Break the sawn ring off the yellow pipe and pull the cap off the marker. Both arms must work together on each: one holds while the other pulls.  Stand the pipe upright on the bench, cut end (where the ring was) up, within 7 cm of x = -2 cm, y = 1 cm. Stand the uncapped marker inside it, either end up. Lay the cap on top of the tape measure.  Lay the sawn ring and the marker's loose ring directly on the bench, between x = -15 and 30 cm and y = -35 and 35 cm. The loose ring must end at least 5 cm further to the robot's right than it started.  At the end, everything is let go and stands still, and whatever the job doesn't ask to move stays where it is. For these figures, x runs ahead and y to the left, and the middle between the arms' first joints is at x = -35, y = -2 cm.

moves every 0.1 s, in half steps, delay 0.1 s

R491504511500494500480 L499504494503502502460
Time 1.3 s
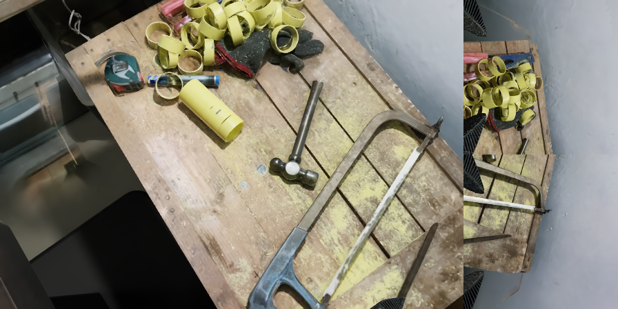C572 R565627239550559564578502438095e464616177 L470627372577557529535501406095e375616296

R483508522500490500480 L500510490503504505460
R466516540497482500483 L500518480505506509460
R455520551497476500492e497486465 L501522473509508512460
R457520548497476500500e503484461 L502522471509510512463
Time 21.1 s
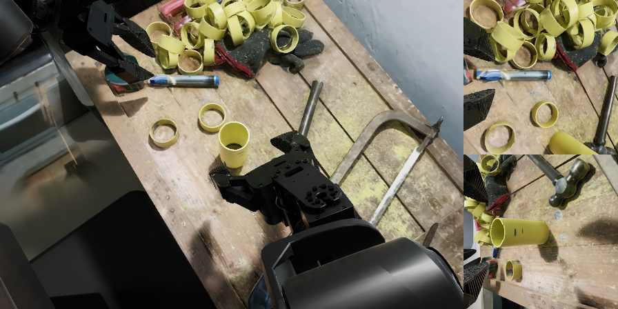C572 R507642296471576559410500456078e540572180 L467660342550587498498499400039e369612306

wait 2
L500516500
L500528500
L497546500
L497560500
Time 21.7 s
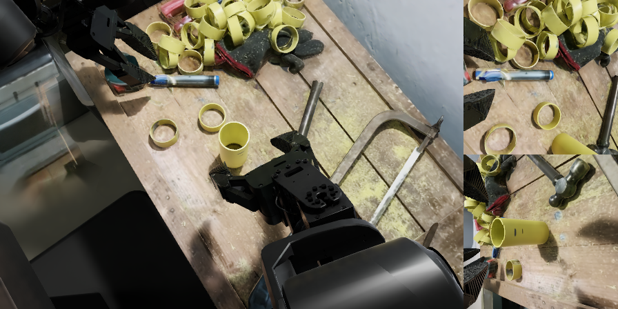C572 R507642296471576559410500456078e540572180 L468664342550586498497500400039e370613303

L494554498
L494542498
R499496502502498501468 L497520500500498503461
R498492503505496504468 L498508499500500503461
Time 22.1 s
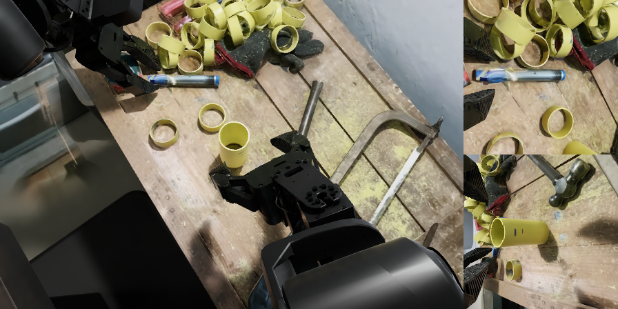C572 R507642296471576559410500456075e540572180 L467673342550587499498500400034e370613298

R494484508511494509474 L505484497500502500472
R491482508514492514489 L507470495500502497477
R492482507516490515500 L515452491497506490476
R493482505517490514500 L516444487496510486476
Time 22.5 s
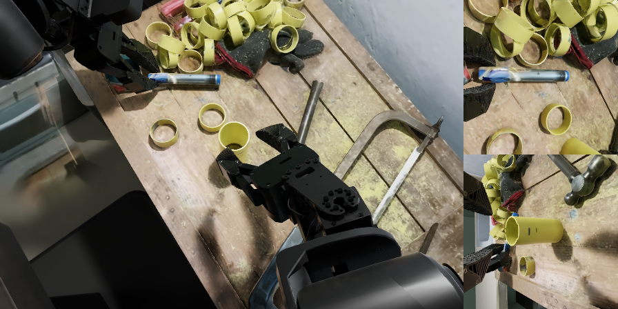C572 R505637299462567564413498450046e540571177 L468670341550586497496498400025e369613299

R492482507518490516500 L515452484495516478490
R492484507518490516500 L516462480491520473490e471484482
R494484508516490515500 L509472482490520474490e473484489
R491482508518490516500 L509472489491520475490
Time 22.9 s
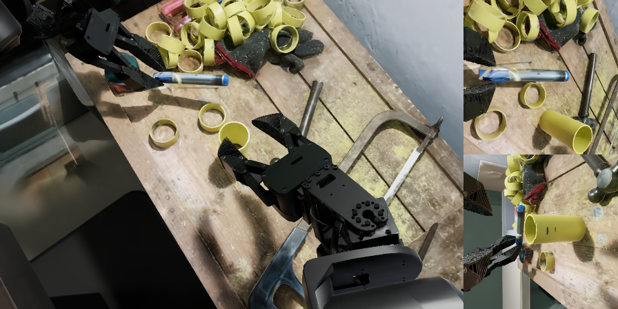C572 R504632301450553568418497443046e538573174 L472660336563576484482494402025e366611297

R490478513519490515500 L510474485490520474490
R489480511519488515500 L511472483488520473490
R489476514519488515500 L511474483488520473490
R489478514518490516500 L514472486488520473490e497496523
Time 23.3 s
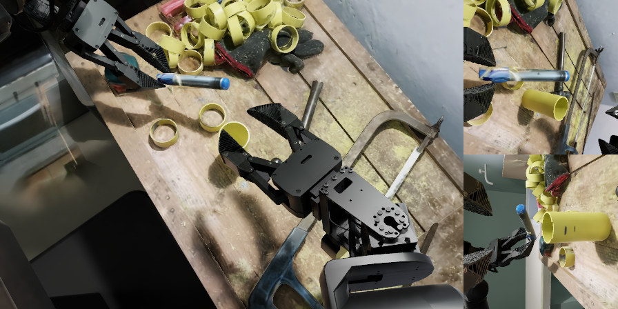C572 R502627303439537570424497435046e537576175 L475653331573560467465492407025e364610296

R489476514519488518500 L517470485488520473490e501498531
R489478514519488518500 L514472486491522473490
R490478515519490515500 L518472481491522473490
R489476514519490515500 L519472482488522473490
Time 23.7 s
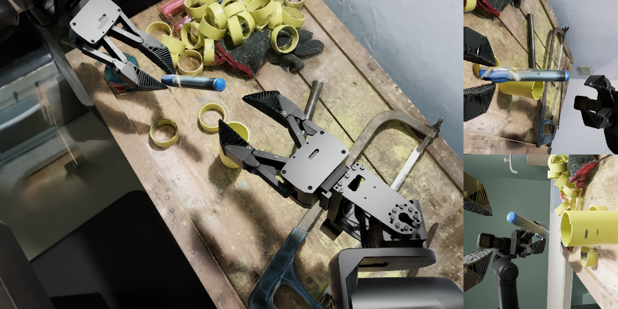C572 R501622305430520568430498428046e536581180 L478647326577540451448494415025e365611300

R491484511511494511500 L517474485492518478490
R494494508505498507500 L513484493494510485490
R495496503 L511486493496508489490
R495496503 L508490493497506490490e504500518
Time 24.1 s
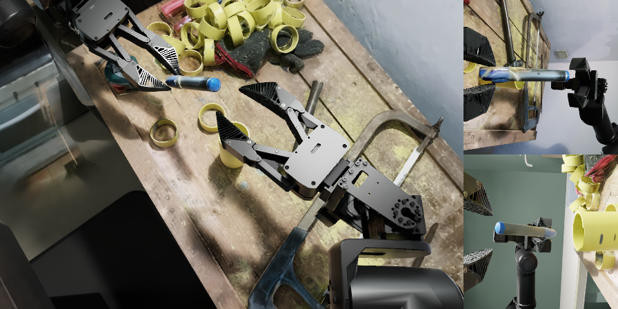C572 R500619307426511567433499426046e535585183 L480642323575527440439497421025e370613303

R495494503503498502500 L508488493497506490490e502498520
R495494503 L504496495498506496490
R498498503 L504494495497506495490
L507490495496506492490
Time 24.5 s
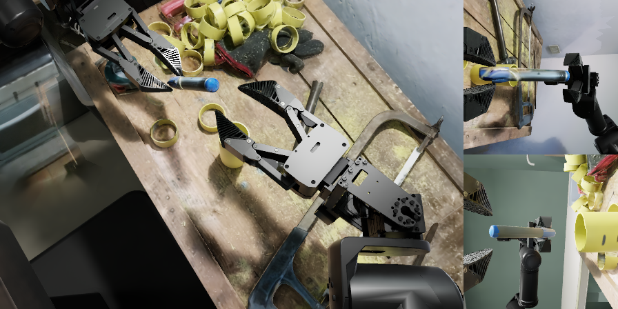C572 R499619307426510566434500425046e534586184 L481641322574522437435499424025e371613305

R496498502 L507492495498504493490
L505494497
hold
hold
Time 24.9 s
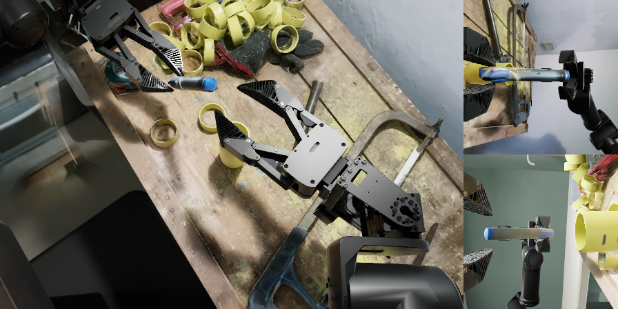C572 R499618307425510566434499425046e534586184 L482640322573518435433500425025e372614306

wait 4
R492500507
R486500512
R474500520497502498500
R465502526495504496500
R465498521
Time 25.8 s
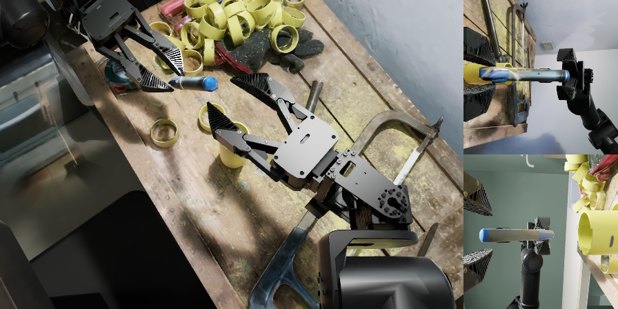C572 R496618311427511568432499427046e534587185 L482639321573518435433500425025e372614306

R475500516 Le494496508
R488504509498500499460 Le494496508
R496504502500500497460 L497504500
R498504499498500499464
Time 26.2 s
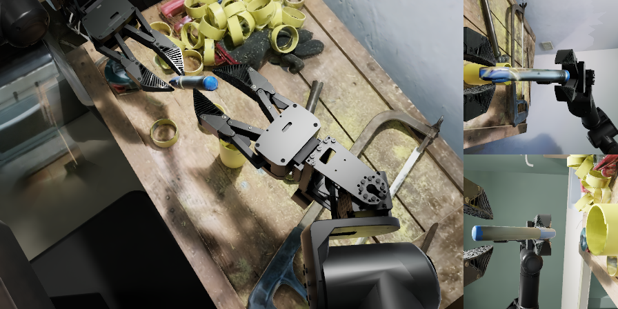C572 R492618314427511568432500427019e534587187 L482639322573518434433500425025e372614307

R501502498498500499482
R501502498498500499482
R501502498498500499482
L498504503
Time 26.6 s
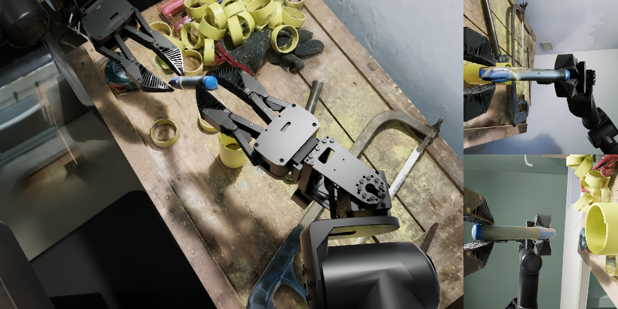C572 R491618314427512568432500427019e534587187 L482639321573518434433500425025e372614307

L496506505
L486526514
L476544524
R504496501 L464556536503496510490
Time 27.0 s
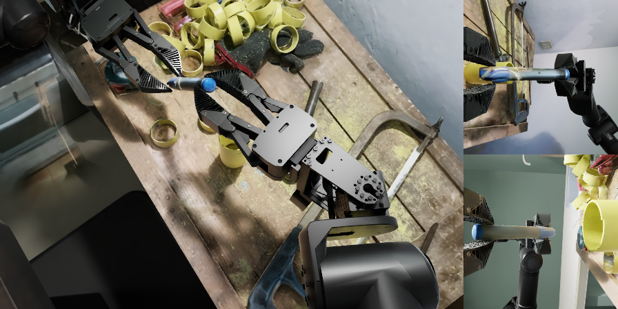C572 R491619313427513567432499427019e535587187 L481642322573517434433501426025e372613307

R503494502 L463550537506496512490
R504496501500500497490 L460532535514494518490
R505500497494502495490 L460516532517490526490
R510500490486504486490 L458506528519490528490e440458509
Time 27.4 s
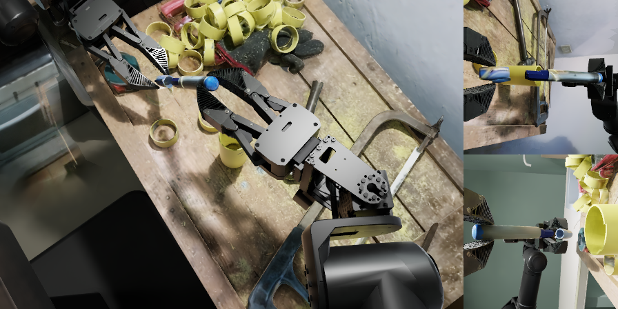C572 R492618313428514568432500427019e535585186 L473651329573530439436498423025e369611309

R516498487479506481490 L457506525519490528490e444458507
R518494486477506477490 L456508524520492529490
R518494484477506477490 L459504523519492528490
R518492486479506475490 L460504525519490528490
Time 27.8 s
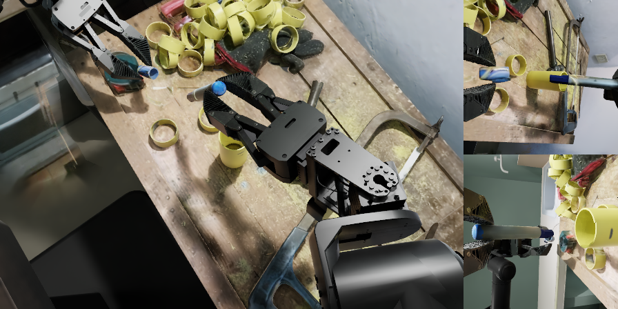C572 R495619311434534567428497431019e539578183 L465653335569553450443496418025e358603310

R518492486479506475490 L459504526520490529490
R518488486477504477490 L462508526519492528490
R519490489479504478490 L467512522519492525490
R514490496488504486490 L480508512512494514490
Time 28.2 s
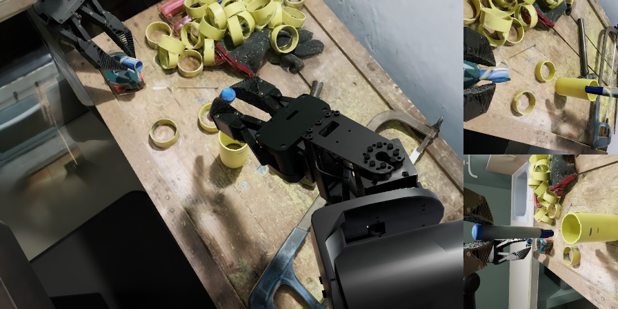C572 R499618308444555562424497435019e542569183 L457656341559572463450497414025e352598311

R505492497491502488490 L485504509509496512490
R505500494489502489490 L483510515509496515490
R502494497492500491490 L487506510509498512490
R504494498493500492490 L489506507507496511490
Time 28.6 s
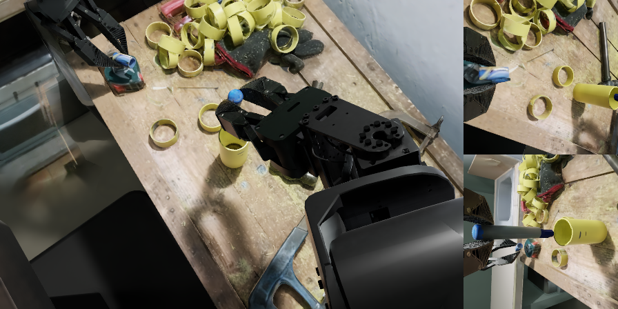C572 R502617306451564559423499437019e544565186 L453658344552580471453498412025e351595313

R504498498495502493490 L491506505507496508490
L497502500
R498500499497500498490 L494502501502500504490
R500502497495500496490 L493504505503498505490
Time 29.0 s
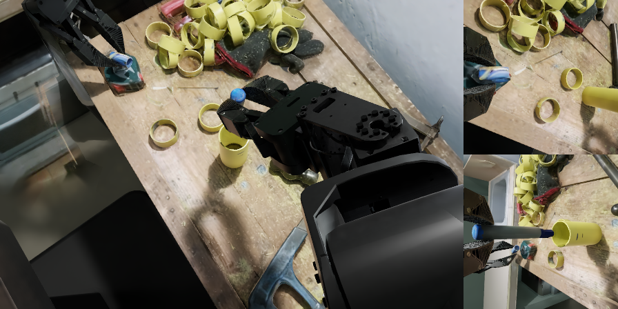C572 R503617306454568557422499438019e545564188 L451659345549584475455499411025e350594313

R500498500497500495490 L493504505505498507490
R501500498495500496490 L493504502504498508490
L496502502
hold
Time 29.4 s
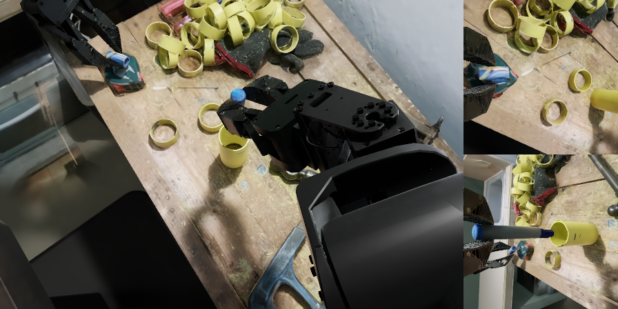C572 R503617306455570556422500437019e546563189 L449660346545587478456499410025e350593315

hold
hold
hold
hold
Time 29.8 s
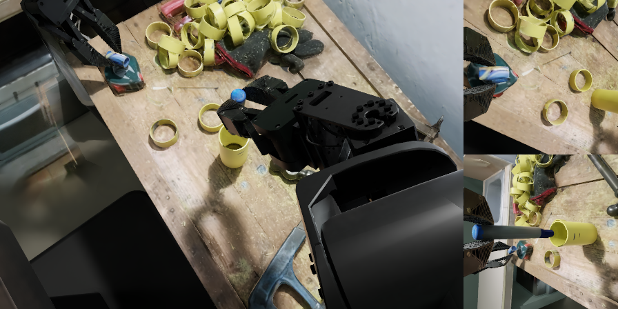C572 R503617306455570555422500437019e546563189 L449660346545587478456499410025e350593315

hold
hold
R501516498 L500504500
R500534497498502499490 L499510502
R497558495 L498514503
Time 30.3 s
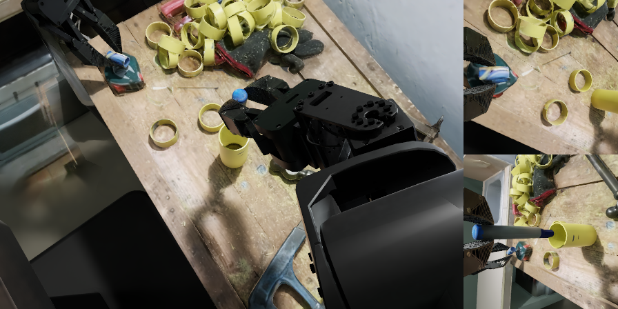C572 R503618306456571555422500438019e545564189 L449660346545587478456499410025e350593315

R495572496 L495516503501500498490
R494554495 L496512502
R493554492497500500490 L496510499
R497564498 L497506500
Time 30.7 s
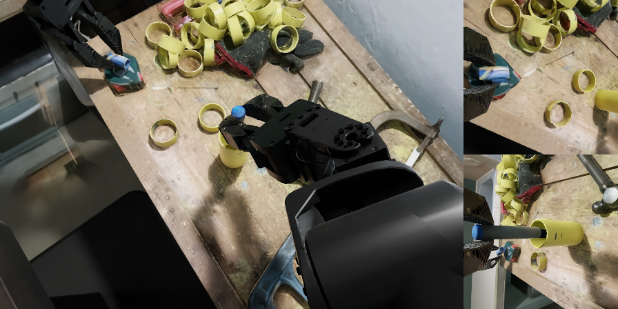C572 R503629305457571555421500438019e544568189 L449663347545586478456500410025e350593314

R492556494 L498506499
R492550494 L500506500
R497556498 L498508499
R497552495 L499506502
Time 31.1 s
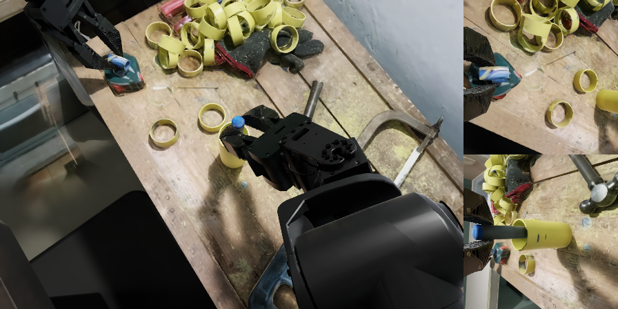C572 R503640305457572555421501438019e543571189 L449664346545587478456500410025e350593314

R494534495 L500506500
R496514499500500500537 L500504500500500500518
R497506498500500500537 L500502500500500500518
R498502499500500500532 L500500500500500500516
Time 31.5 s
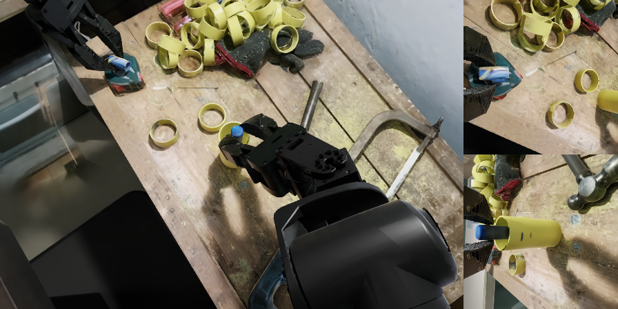C572 R503645305457572555421500438031e542574189 L449664346545587478456500410030e350594314

R498502499500500500515 L500500500500500500507
R498502499500500500505
hold
hold
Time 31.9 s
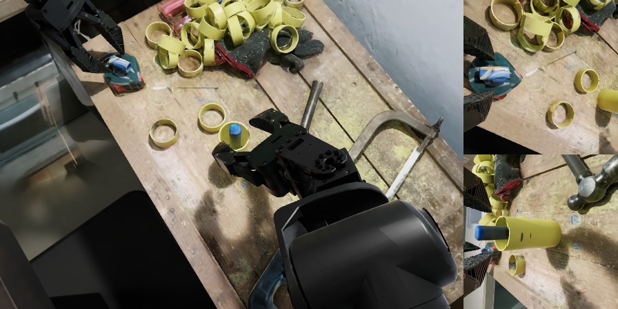C572 R503646305457572555421500438055e542574189 L449664346545587478456500410041e350593314

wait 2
R502486494 L496484502
R506472489 L492470504
R518446484 L488442506
R526428480 L484424508
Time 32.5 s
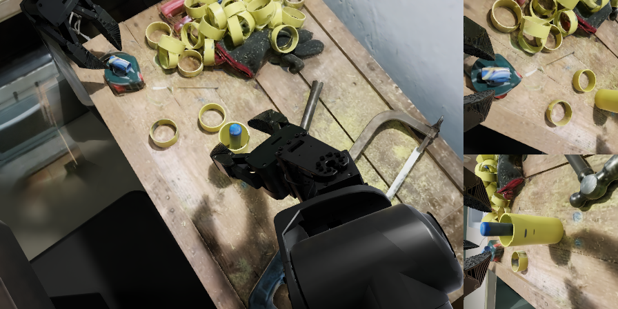C572 R502642303456572555421499438055e542572187 L448660347545587478456500410041e349593314

R525436484 L487434510
R521452489 L489454507
R511476493 L493478502
R508490499 L499492502
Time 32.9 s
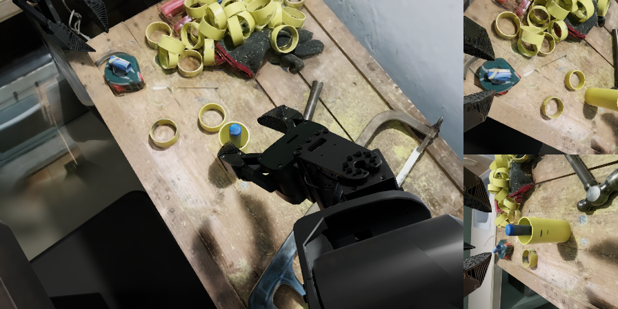C572 R506631300457572555421500438055e543567183 L446649348545587478456500410041e347590314

hold
hold
hold
hold
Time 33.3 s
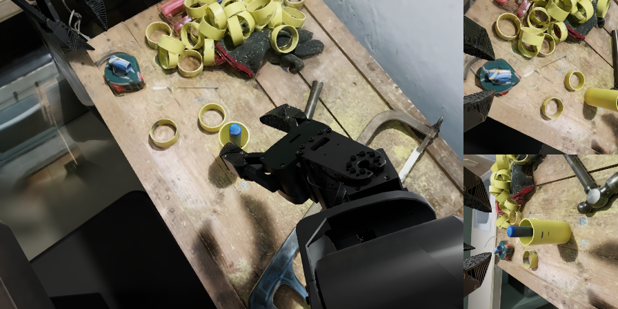C572 R506631300457572555421500438055e543566183 L445648348545587478456500410041e347590314

hold
hold
hold
hold
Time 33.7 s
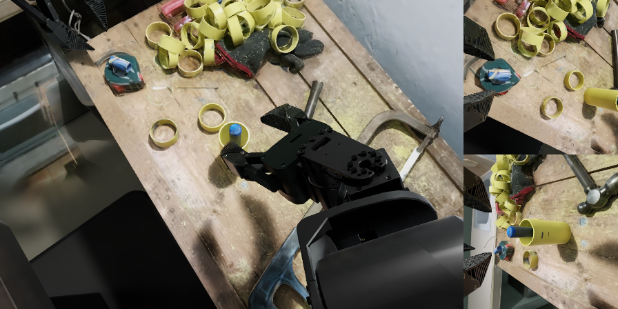C572 R506631300457572555421500438055e543566183 L445648348545587478456500410041e347590314

hold
hold
hold
hold
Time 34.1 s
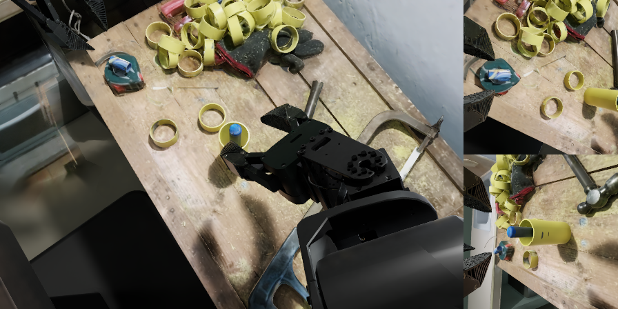C572 R506631300457572555421500438055e543566183 L445648348545587478456500410041e347590314

done
